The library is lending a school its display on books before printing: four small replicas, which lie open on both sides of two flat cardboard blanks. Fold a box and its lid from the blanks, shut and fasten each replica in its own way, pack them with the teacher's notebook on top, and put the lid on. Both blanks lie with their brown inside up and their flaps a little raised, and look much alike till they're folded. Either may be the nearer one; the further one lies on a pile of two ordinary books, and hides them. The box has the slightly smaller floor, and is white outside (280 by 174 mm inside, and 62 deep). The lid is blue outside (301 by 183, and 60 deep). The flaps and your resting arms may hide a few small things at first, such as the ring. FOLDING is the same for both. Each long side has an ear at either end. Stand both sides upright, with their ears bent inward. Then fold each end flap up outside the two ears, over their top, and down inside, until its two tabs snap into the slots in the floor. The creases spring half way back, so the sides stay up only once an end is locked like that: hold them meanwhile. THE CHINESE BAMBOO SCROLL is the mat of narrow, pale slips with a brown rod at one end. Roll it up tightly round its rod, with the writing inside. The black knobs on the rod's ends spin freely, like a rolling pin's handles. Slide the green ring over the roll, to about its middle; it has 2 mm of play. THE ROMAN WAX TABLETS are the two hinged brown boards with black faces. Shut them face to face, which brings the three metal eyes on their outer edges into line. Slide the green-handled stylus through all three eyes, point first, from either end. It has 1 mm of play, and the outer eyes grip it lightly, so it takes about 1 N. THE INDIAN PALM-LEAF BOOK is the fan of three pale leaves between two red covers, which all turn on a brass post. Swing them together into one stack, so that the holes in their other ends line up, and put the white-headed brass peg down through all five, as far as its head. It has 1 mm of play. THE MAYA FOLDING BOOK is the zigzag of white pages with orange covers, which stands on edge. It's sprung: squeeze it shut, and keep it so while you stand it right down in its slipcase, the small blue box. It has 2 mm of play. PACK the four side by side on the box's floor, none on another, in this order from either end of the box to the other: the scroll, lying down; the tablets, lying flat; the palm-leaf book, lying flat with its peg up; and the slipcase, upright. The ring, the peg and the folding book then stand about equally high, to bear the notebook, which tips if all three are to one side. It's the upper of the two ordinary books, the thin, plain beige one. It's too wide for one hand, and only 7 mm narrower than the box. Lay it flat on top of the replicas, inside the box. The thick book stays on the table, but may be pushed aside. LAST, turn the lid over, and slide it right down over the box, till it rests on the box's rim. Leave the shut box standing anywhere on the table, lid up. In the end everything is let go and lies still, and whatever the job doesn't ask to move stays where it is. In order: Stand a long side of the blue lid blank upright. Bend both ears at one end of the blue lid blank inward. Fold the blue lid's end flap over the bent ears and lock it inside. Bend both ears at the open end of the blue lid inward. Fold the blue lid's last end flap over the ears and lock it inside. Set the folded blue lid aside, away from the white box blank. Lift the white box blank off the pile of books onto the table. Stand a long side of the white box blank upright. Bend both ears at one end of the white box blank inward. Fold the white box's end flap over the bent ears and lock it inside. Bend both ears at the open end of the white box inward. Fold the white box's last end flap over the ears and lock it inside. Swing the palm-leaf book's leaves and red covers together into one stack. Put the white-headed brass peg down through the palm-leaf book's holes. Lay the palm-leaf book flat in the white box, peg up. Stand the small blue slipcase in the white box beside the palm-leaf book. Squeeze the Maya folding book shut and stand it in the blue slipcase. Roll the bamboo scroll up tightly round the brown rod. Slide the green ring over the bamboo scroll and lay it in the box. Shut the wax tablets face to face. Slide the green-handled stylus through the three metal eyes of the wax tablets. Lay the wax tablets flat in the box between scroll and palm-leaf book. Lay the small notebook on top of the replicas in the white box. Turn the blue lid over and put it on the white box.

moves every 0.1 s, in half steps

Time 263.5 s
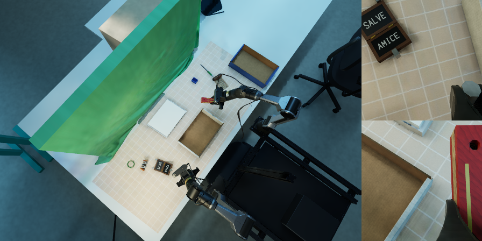C578 R551772341440580500503502600030 L507761233483592535581492559015

R508502426494468507490 L520480552516530510490
R507502419494464509490 L525478559518534510490
R506502433494470507490 L521482550514528510490
R506502425494468509490 L523478557516530510490
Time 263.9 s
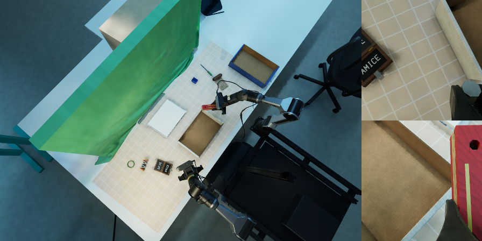C578 R552772331438577490486502599030 L511759240487589543590492544015

R507502417493464511490 L526476564518534510490
R506500432494470509490 L518478552516528510490
R504500425493468511490 L521474558518530510490
R502500416495464513490 L525472568520534511490
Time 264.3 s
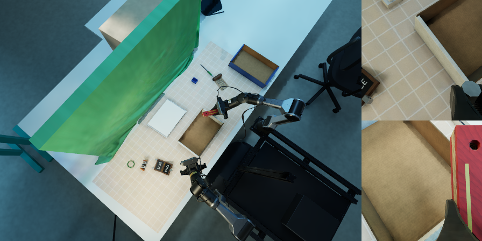C578 R552772322436574479470500595030 L516756247491586551596494527015

R497504403494456517490 L534466582522542511490
R494504398493454519490 L536466589522544511490
R476508404492456517490 L535466586522542511490
R460516410491460512490 L533468584522540511490
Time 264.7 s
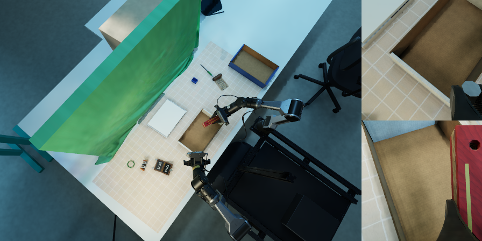C578 R550773307436568464448496586030 L523752259500580560600498502015

R463516430490470506490 L525474568519530509490
R475506457493482504490 L528474572520530509490
R487498476493490502490 L532472580520532509490
R493496486492494500490 L525474568519526507490
